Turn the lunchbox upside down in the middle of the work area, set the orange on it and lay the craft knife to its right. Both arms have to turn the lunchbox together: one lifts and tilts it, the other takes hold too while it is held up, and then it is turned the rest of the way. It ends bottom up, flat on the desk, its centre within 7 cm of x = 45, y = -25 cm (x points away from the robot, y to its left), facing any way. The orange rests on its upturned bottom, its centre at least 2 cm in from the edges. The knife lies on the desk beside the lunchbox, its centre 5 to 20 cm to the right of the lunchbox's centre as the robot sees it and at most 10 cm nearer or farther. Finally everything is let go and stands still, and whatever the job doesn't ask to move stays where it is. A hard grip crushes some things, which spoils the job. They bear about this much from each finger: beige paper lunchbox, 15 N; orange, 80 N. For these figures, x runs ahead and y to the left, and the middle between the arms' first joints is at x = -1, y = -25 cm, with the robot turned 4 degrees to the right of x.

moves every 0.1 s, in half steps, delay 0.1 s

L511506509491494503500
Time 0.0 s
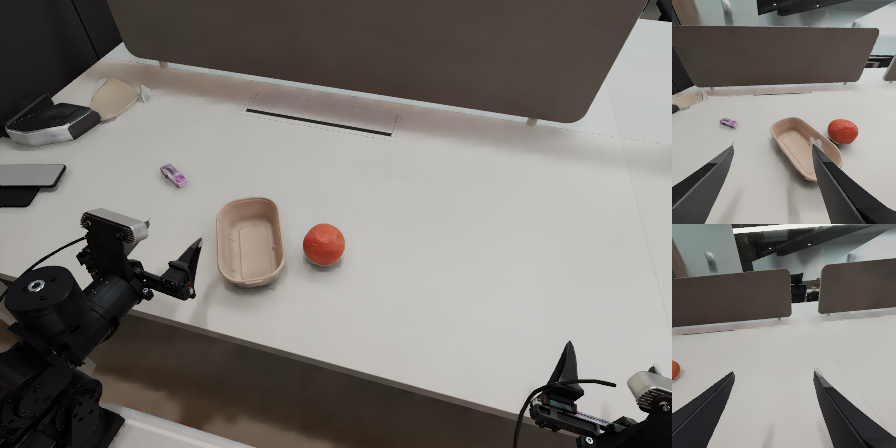C550 R578615297531507595594508468088 L439617344533512594594501467088

L521510518481488506500
L532506533470476510488
L542504545460466511488
L549510551454460513485
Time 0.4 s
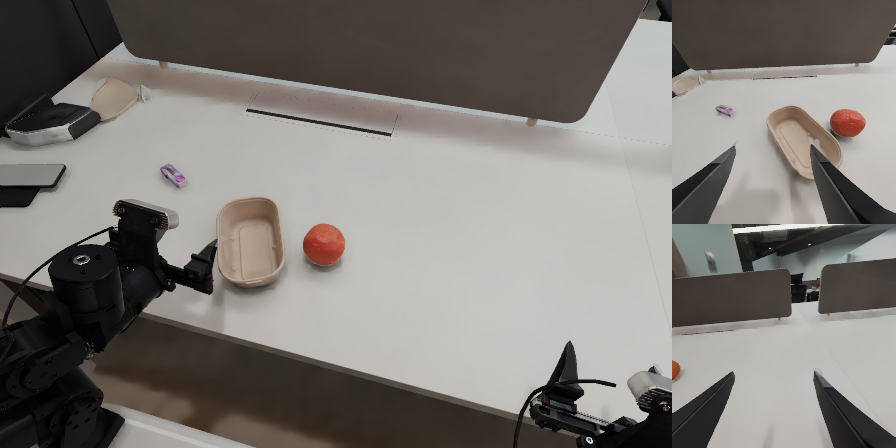C550 R578615297531507595594508468088 L446621348524532592596504473081

L548516549451458512491
L546526544448460515486
L545530540446462516490
L544534538445462518486
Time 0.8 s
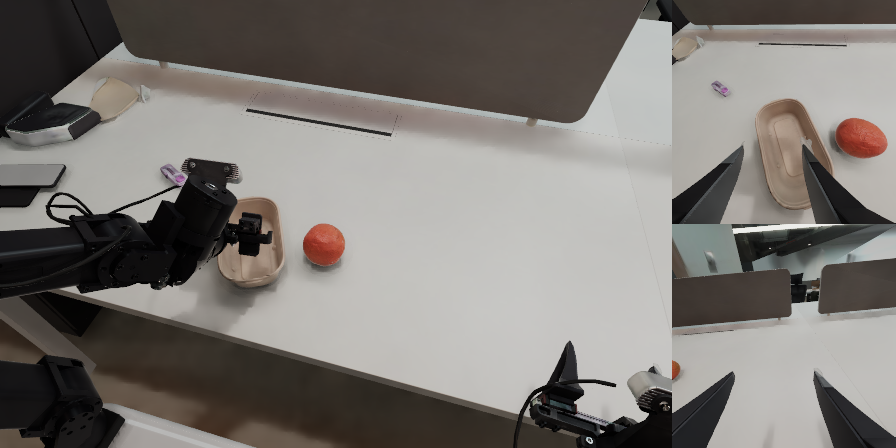C550 R578615297531507595594508468088 L457624358499562579599509494063

L544534536444462521491
L544534532441462520487
L541532528441462520491
L533528523446466520488
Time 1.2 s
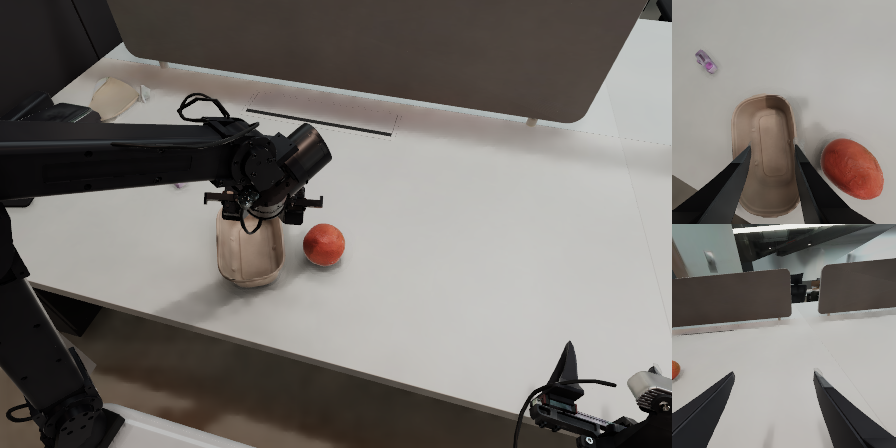C550 R578615297531507595594508468088 L470630368476583550597521510047

L527522516448470520492
L515514508461476517493
L503508497471482514500
L492498490482490510500
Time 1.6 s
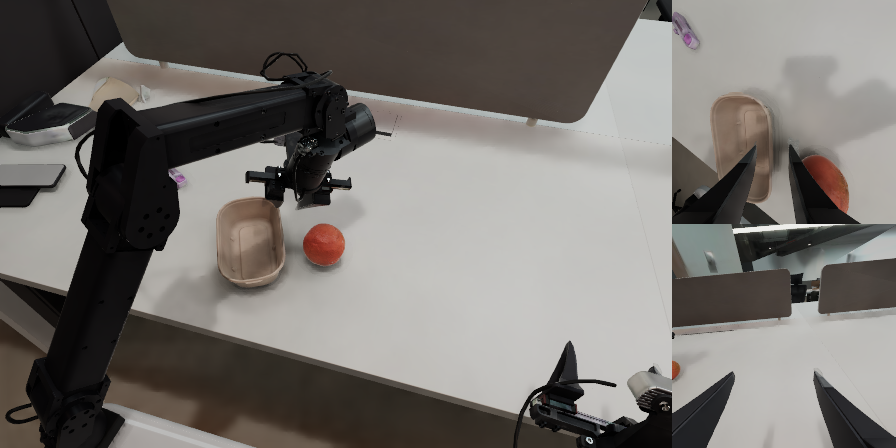C550 R578615297531507595594508468088 L477635375463590522592534519035

L490496489491496505500
L490494491
L492494494
L492494496
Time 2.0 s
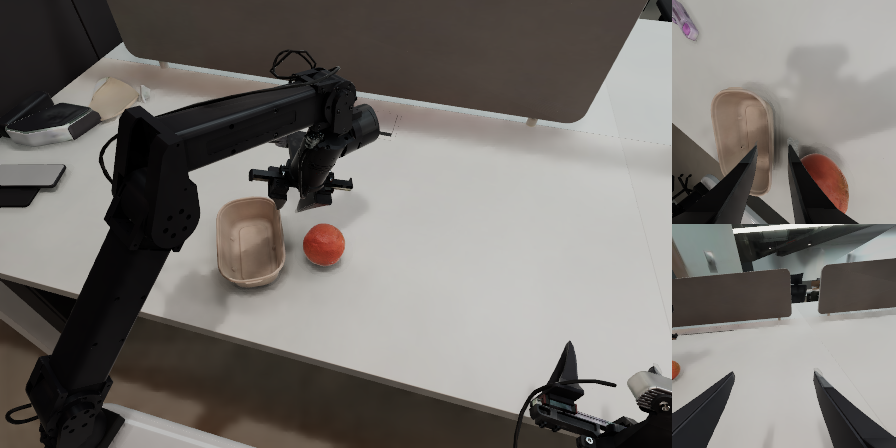C550 R578615297531507595594508468088 L477635374460590516591537520035

L492494496
L494494496
L495494497
L497496499
hold
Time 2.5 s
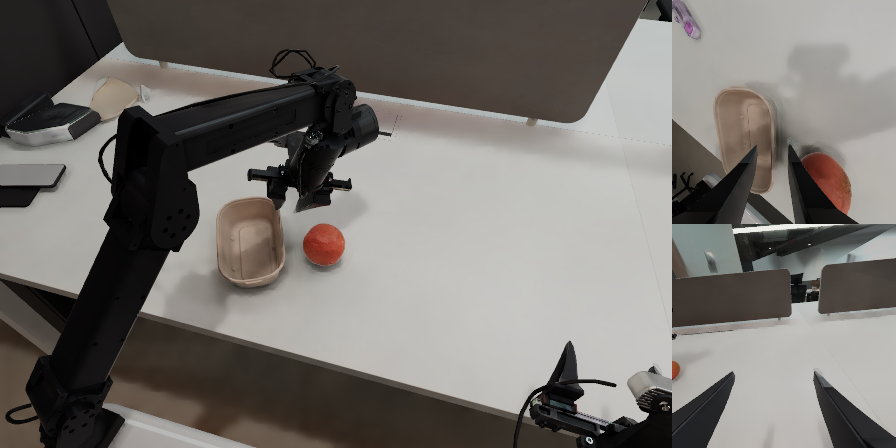C550 R578615297531507595594508468088 L477635373459590515591537520035

hold
hold
L487516504
L475534506500504500500
L475548513
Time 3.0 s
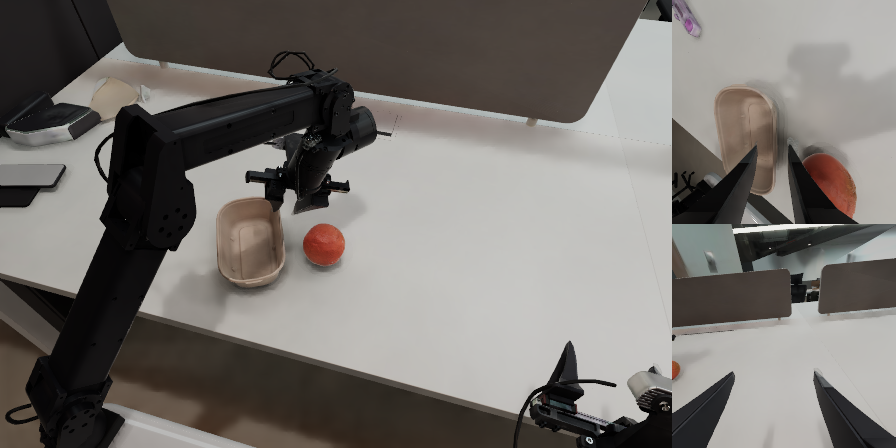C550 R578615297531507595594508468088 L475637373459590514590538520035

L481550519
L487546519
L489538516
L496520512
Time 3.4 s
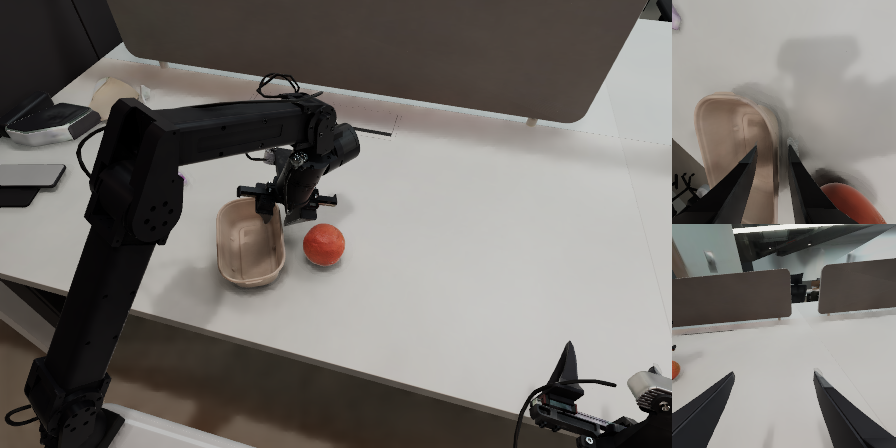C550 R578615297531507595594508468088 L470646374459590514591538519035

L499506511
L501500508503502501471
L500500506503502501471
L502500506503502501484
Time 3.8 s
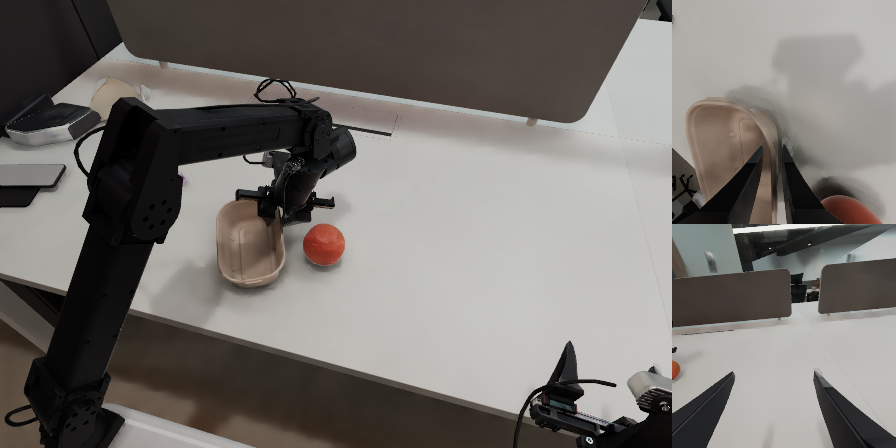C550 R578615297531507595594508468088 L469648375460590515591537519014

L502500506
L499500504
hold
R489496510497494509500 L501476502
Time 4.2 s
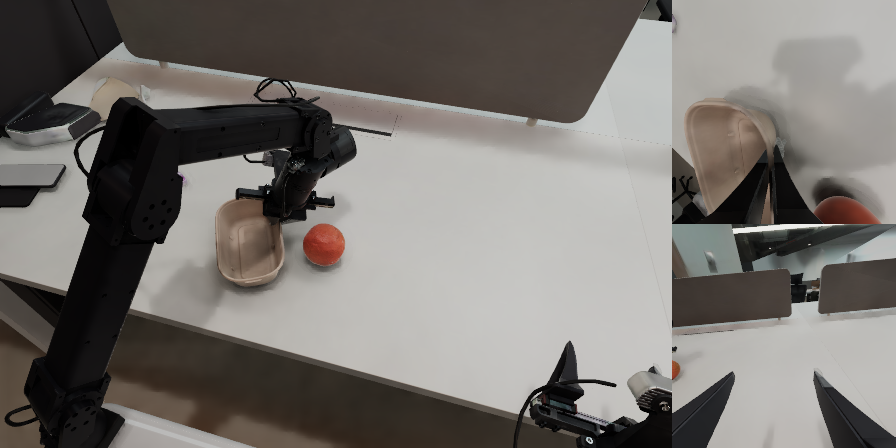C550 R578615297531507595594508468088 L469647375459590516591538519005

R476494523496490518500 L500452500
R453480541495480535500 L506430494498502488500
R442470553496476546500 L511416488498504475500
R432466561495472554500 L525418485497508454500
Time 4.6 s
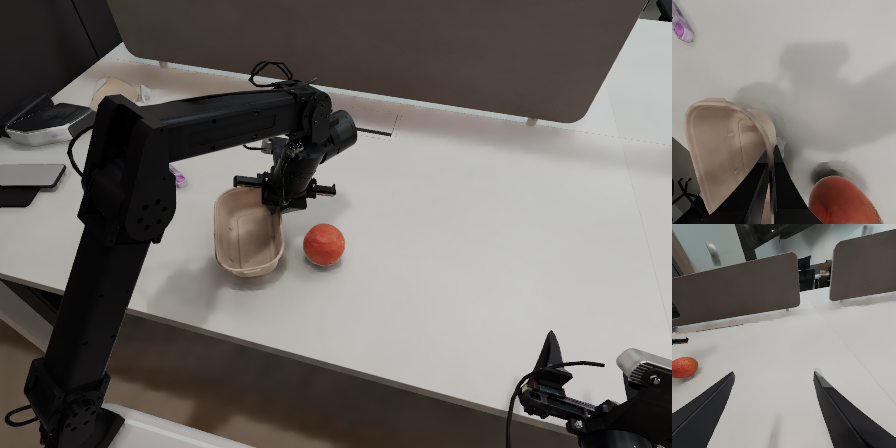C550 R572616302522518596595519475088 L471638376463592517592534518005

R428468562494470557500 L530432483495512442500
R426468563493468559500 L542440482495514436500
R424468562493468559500 L554436480497516434500
R424466562493468559500 L554442480497516434500
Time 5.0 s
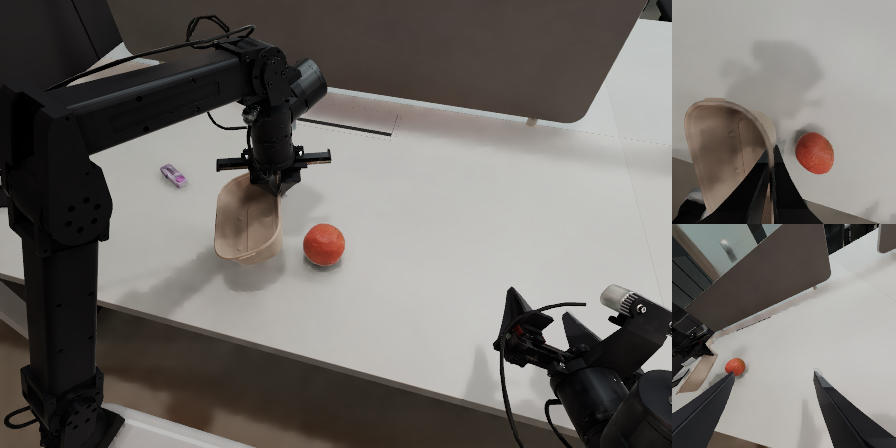C550 R559613314496529596586550488088 L475625373497599517599501513005

R424466562493468559500 L551448483496516432500
R424464562493468559500 L550452485496514432500
R424464562492468558500 L552446485498514431500
R424464557492468558500 L557442481500516430500
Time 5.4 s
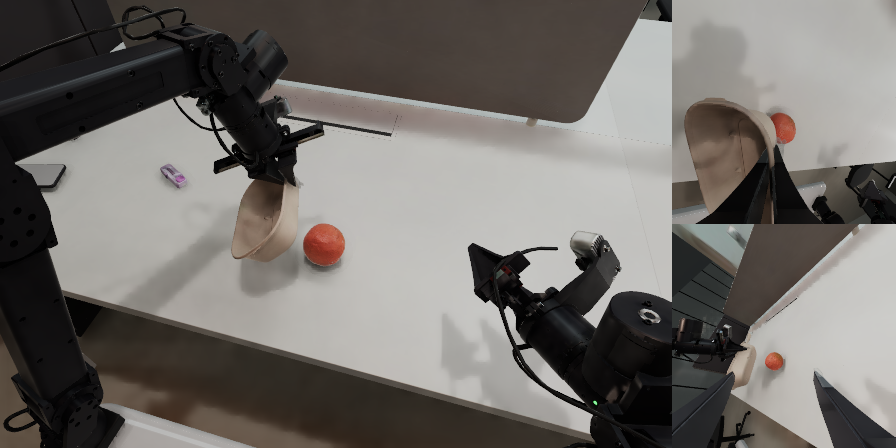C550 R545610326468530590563577497088 L482616370536592513592462507005

R426466555490468558500 L557438481500516430500
R422470550490468558500 L556438483499516429500
R419472546491468560500 L552438485499516429500
R421480535493470555500 L553436482501516428500
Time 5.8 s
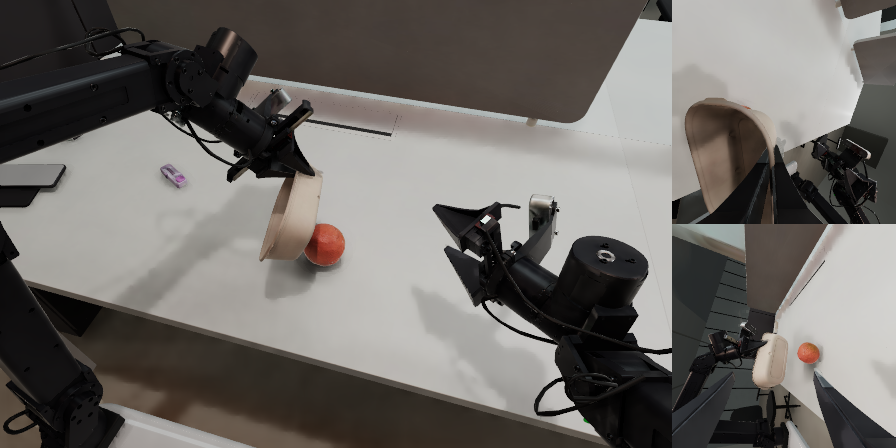C550 R530607337442521579532595498088 L490608366570571509571429502005

R424484525495474548500 L552432480501516428500
R443484513497480535500 L557430476500516432500
R460484507500486525500 L557432475500516439500
R482484502503492514500 L545444478501512453500
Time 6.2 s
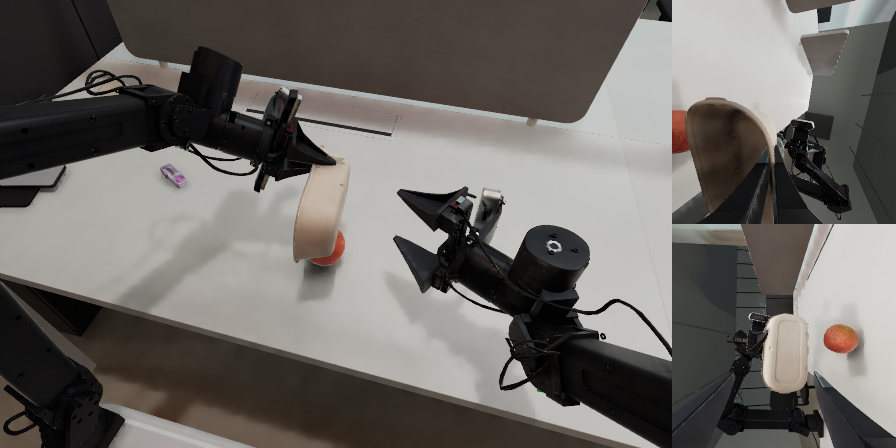C550 R517607342428508569506600495088 L498601364592539504539408500005

R492488501502496506500 L530456482503510465500
R496488499 L515472489504508480500
R497490499 L507480489503508489500
R497492499 L503488491503506495500
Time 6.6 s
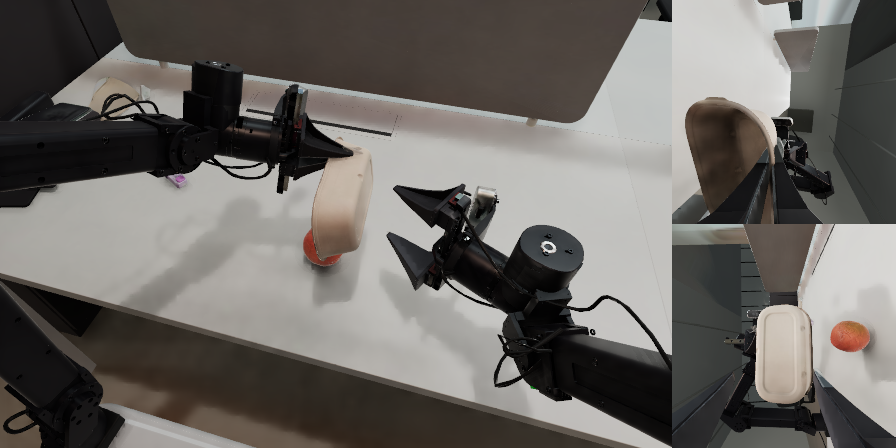C550 R516607342427505568502600495088 L503596362597522502522403499005

R497492499 L501492491501506496500
R497494499 L502492493501506496500
R497496499 L501492491501506496500
L502494493
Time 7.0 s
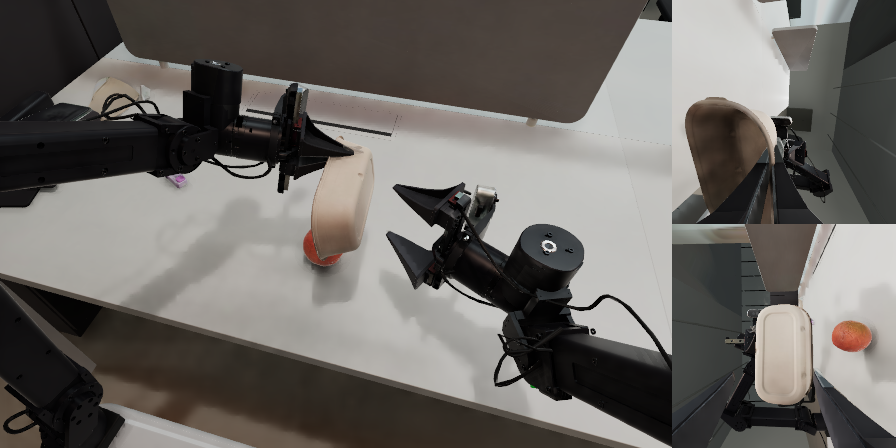C550 R516606342426505567502600495088 L504595362598521500521402498005

L501496497
hold
hold
hold
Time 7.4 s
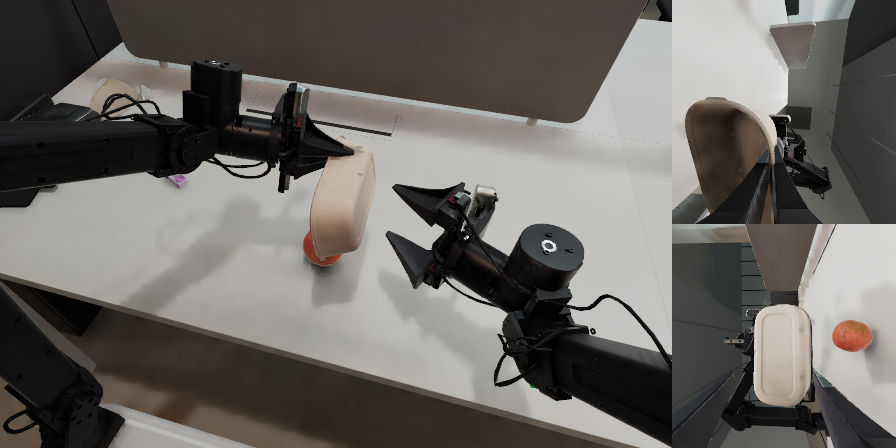C550 R515606342426505567502600495088 L504595361598520499520402498005

hold
R485502505
R469504508502498499500
R462508513
R465512514500500500500
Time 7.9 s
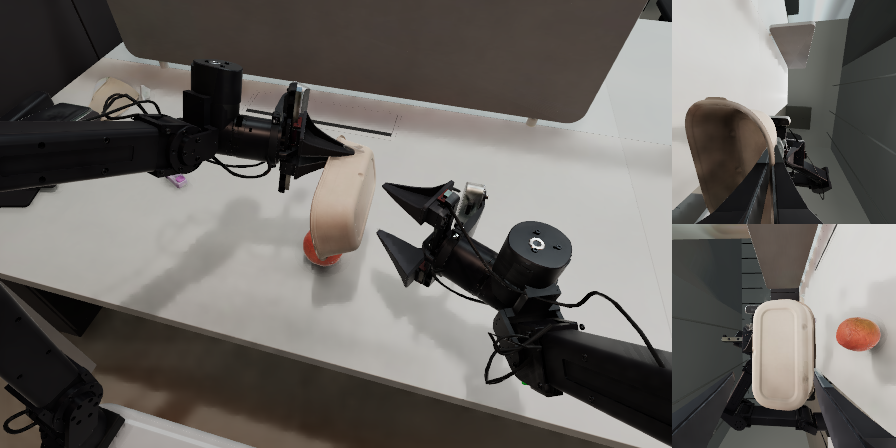C550 R511606343425504566502600496088 L504595361598520499520402498005

R471508514
R477508512
R486500509
R496492506499502496500
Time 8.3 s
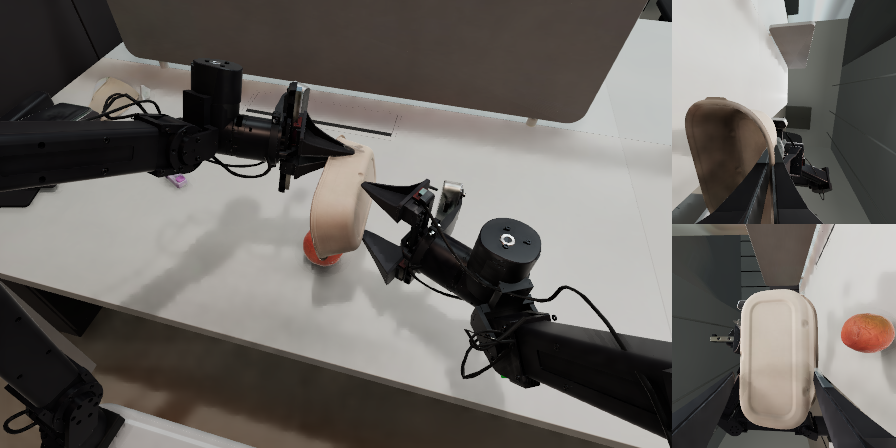C550 R505607344424504565502600496088 L504595361598520499520402498005

R497494505496502489500
R495498504496502480500
R493500504496502476500
R491500505495502472500
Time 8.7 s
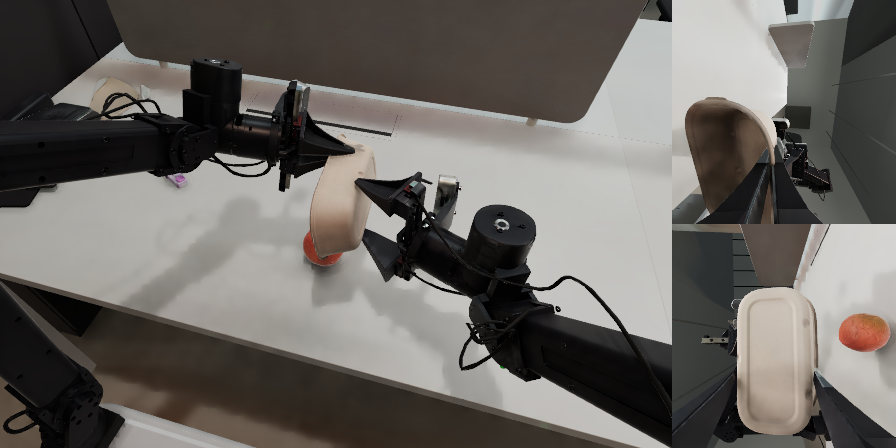C550 R504606345425512565510599493088 L504594361598520499520402498005

R495500504498502482500
R499500503501500491500
R501500502503500497495
R503500501501500497495
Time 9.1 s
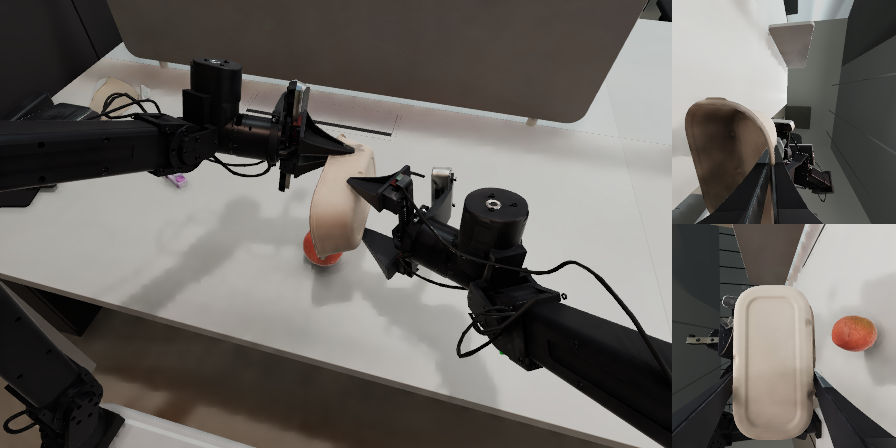C550 R503606345427520565519598491088 L504594361598520499520402498005

R503498501502500499492
R503498501502500499495
R500498500502500499495
R500498500502500499506
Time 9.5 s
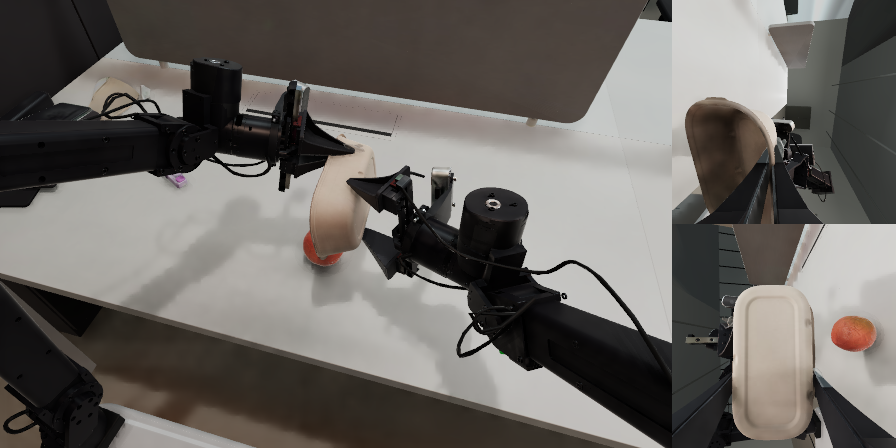C550 R503607345427521565519598491087 L504594361598520499520402498005

hold
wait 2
L500502500500500500526
L500502500500500500526
L500498500502500499516
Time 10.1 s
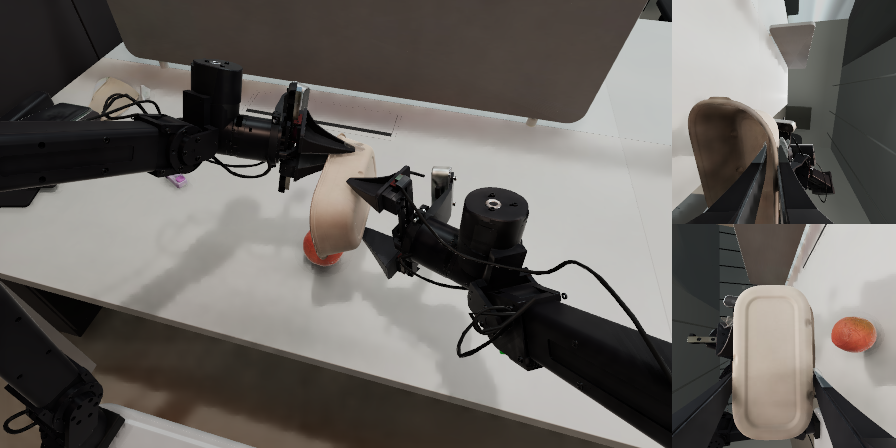C550 R503606345427520565520598492087 L504595361598520499520402498021

hold
hold
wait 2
L472492499
L447488499
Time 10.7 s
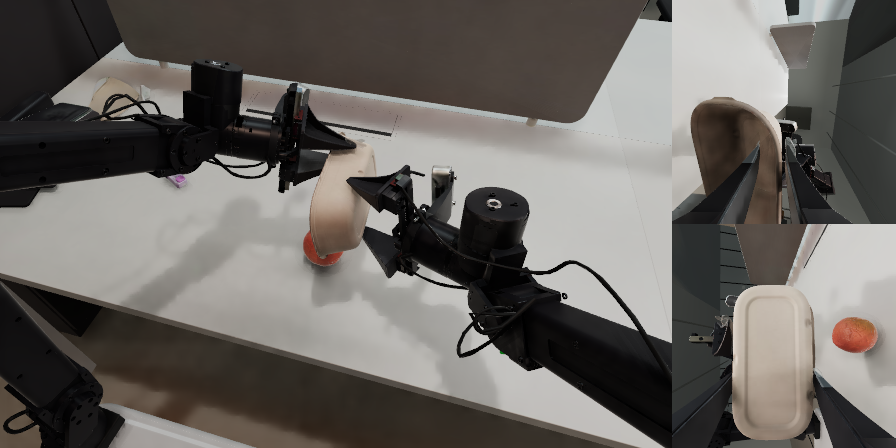C550 R503606345427520565520598492087 L503595361598520499520402498029

L410492507500496506500
L388502512498492513500
R506510506498500488500 L390528531496480531505
R513518513497498478500 L406548540494472546505
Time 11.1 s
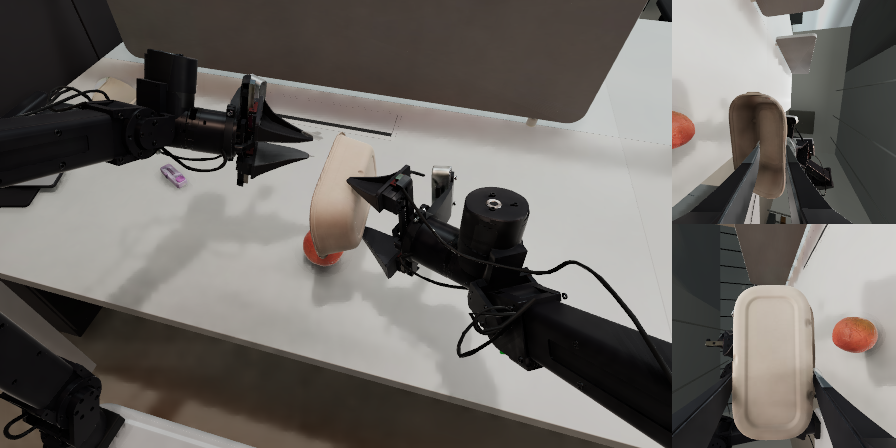C550 R503606345427521565520598492087 L486594365596526506526403498030

R523532524494496458500 L413564548493464555506
R530544528492492444500 L412570551494462557500
R535560528487492435500 L409572556494460557505
R539568527485492431500 L409568556494460557500
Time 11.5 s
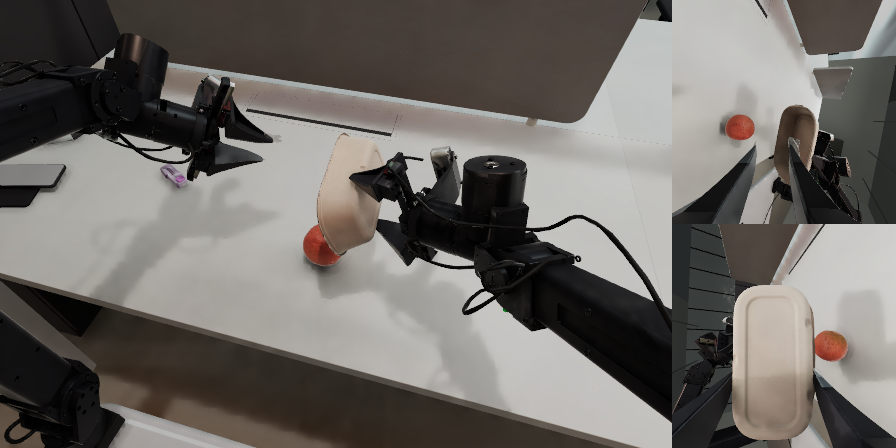C550 R508609350433540563544589490087 L470604374579555525555417509037

R539566527485490429500 L407566557494460557505
R541562526487490430500 L405566557494460557500
R542562524487490430500 L403566558494460557506
R542560524485490431500 L403564556496458556500
